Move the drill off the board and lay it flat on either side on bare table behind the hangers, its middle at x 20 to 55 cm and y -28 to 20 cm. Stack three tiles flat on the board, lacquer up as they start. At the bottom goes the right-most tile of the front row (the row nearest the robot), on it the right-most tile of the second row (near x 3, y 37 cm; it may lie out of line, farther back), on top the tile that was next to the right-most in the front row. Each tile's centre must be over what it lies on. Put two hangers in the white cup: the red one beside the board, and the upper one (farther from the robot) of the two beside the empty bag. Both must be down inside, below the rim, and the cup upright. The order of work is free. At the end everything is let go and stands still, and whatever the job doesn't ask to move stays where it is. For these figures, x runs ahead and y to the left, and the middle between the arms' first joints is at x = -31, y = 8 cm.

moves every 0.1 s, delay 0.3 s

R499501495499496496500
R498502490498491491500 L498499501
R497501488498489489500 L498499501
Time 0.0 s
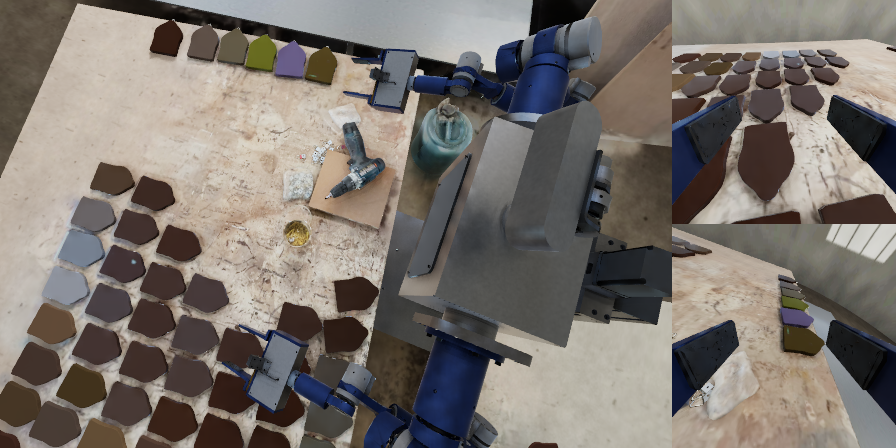C579 R512719400414536536525470592086e649702363 L439723215414539534537499593087e571705161

R497500488498488489500
R497500488498488489500
R498501488498488489500e477494544
R498500489498488489500e474493541
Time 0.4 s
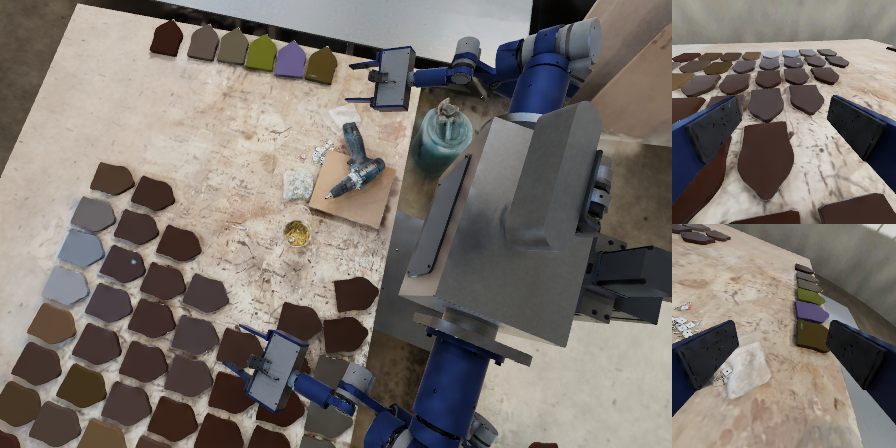C579 R512720394416551521507472596086e645701378 L439723215414539534537499593087e571705161

R498500489497489489500
R498500489498489489500
R499500489498488489500
R499500489498488489500
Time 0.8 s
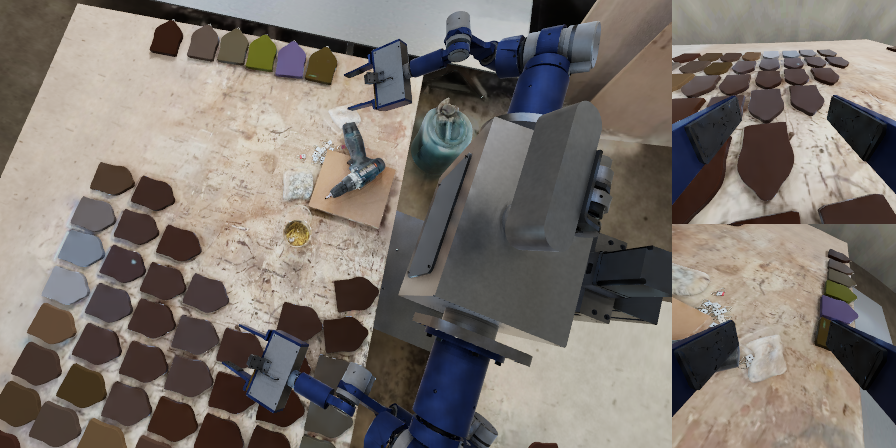C579 R512721388424565503485478596086e635698396 L439723216414538534537499593087e571705161

R499500489498488489500
R500500490498488489500
R500500490498489488500
R500499490498489488500
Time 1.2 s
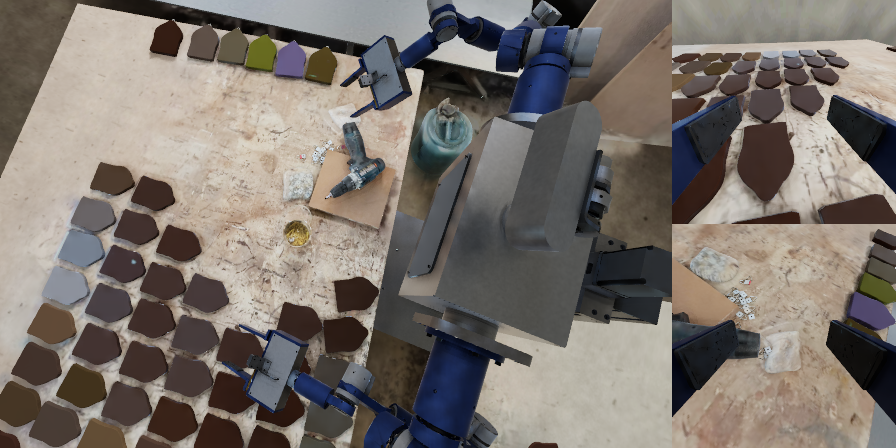C579 R512722381437577487465487593087e622692411 L439723216414538534537499593087e571705161

R500498490497488489500
R500499491502487492500
R500500492507487495500
R500500492509486496500
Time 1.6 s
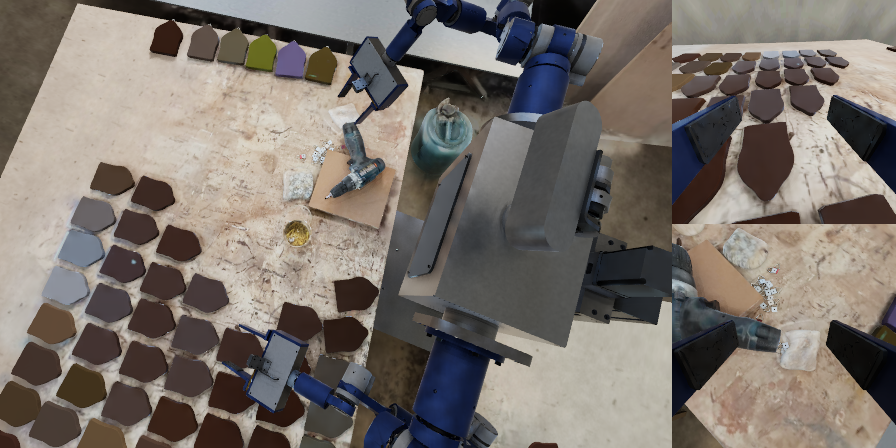C579 R513723375456586474447499585087e607686418 L439723216414538534537499593087e571705161

R500499492511485496500
R501499492511485496500
R501499492510485497500
R501500492510485497500
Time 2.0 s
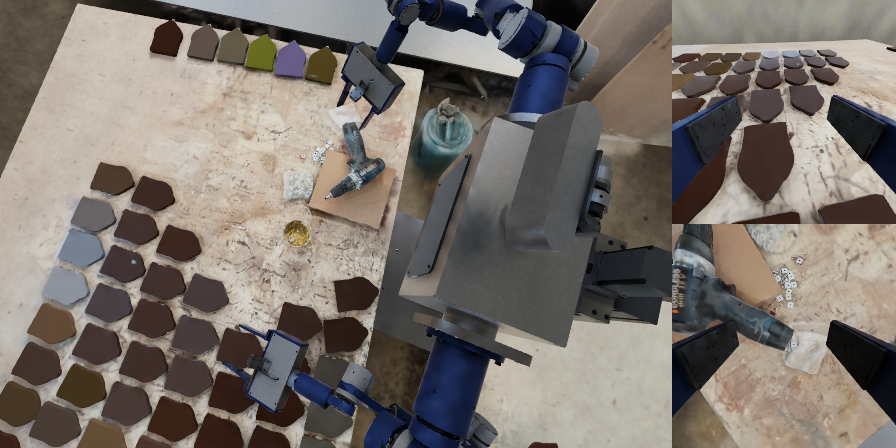C579 R514724370469592476429494570087e594685418 L439723216414538534537499593087e571705161

R502500492511485496500
R502500492511485496500
R501500492510485497500
R502500492510485497500
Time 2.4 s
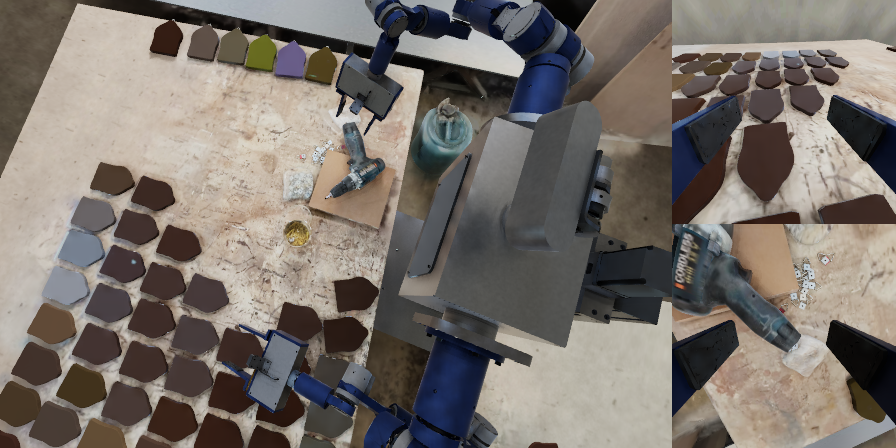C579 R515724365479596484414489550087e580685415 L439723216414538534537499593087e571705161

R503500492510486496500
R501499497506492498500
R500499498506493498500
R502501497508490497500
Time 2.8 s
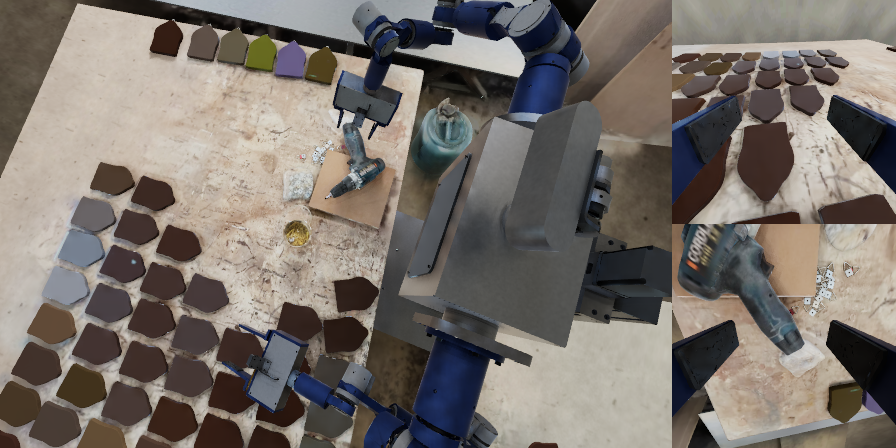C579 R516725360487599494404488527087e569685410 L439723216414538534537499593087e571705161

R501500496506491498500
R501500497506492498500
R502500497507492498500
R502499498506492498500
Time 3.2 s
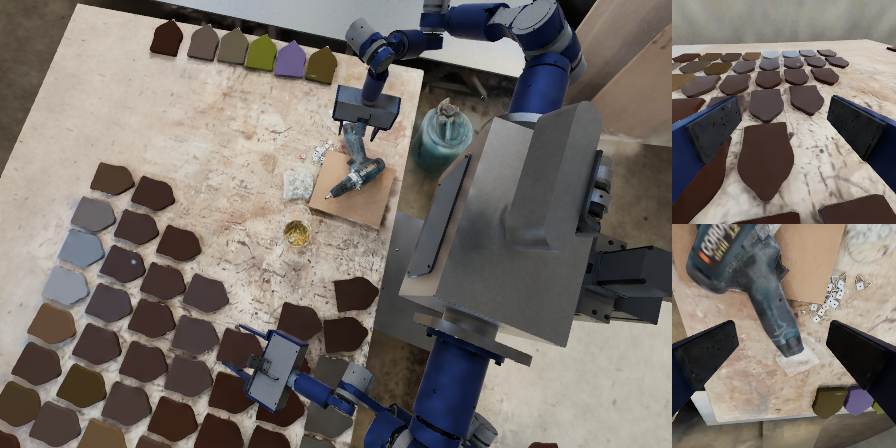C579 R517725358490599501401490513087e562684405 L439723216414538534537499593087e571705161

R501499499505494498500
R501500499505495499500
R501500499504494499500
R501500500504495498500
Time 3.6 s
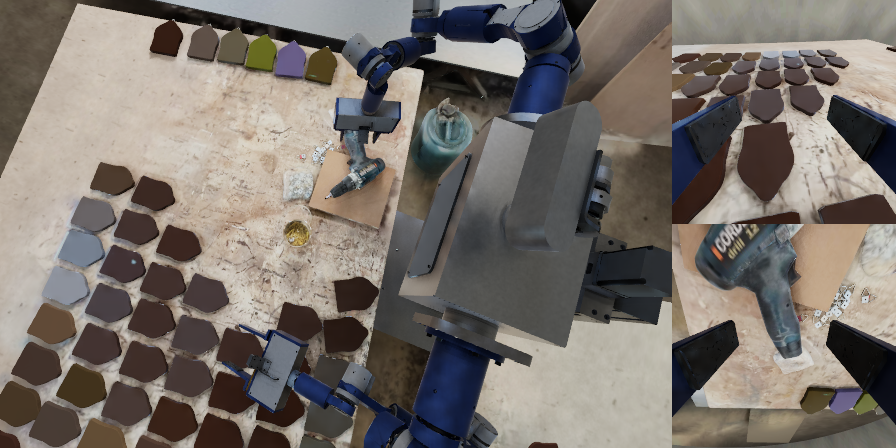C579 R518726356492599508400492501087e557683402 L439723216414538534537499593087e571705161

R501500500504496498500
R500499500504496499500
R500499501503496499500
R501500500503496499500
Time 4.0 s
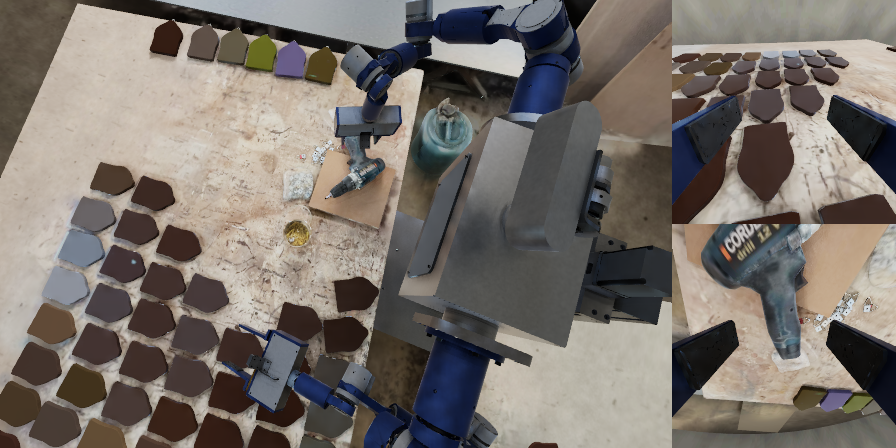C579 R519726354493599512400494492087e554682399 L439723216414538534537499593087e571705161

R501500500504496499500
R500500500504495498500
R500500500504495498500
R501499501503497499500
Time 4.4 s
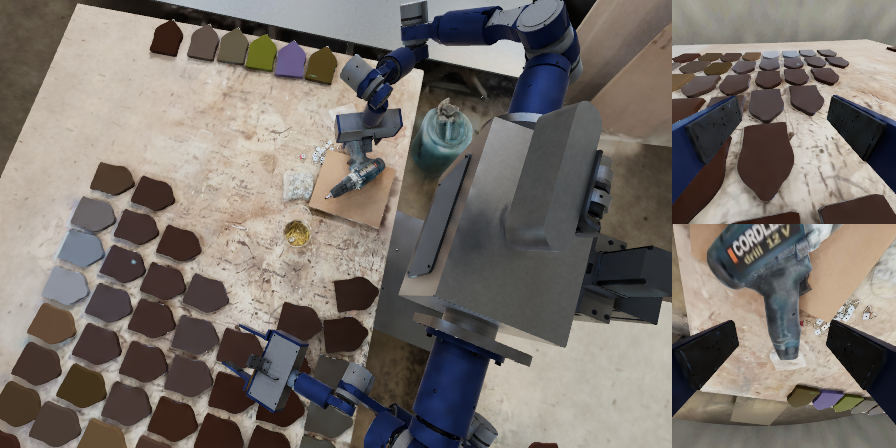C579 R519726352493598517401496484087e551682396 L439723216414538534537499593087e571705161

R501499501503497499500
R500500501504496499500
R500500502503498499500
R500499503
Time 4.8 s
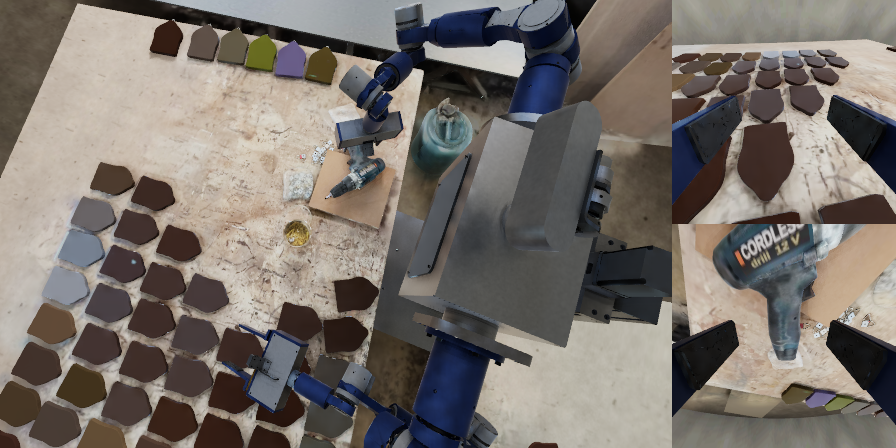C579 R520727351494598521403499477087e549681394 L439723216414538534537499593087e571705161

R499499503
R499499504
R499499504
R499499504
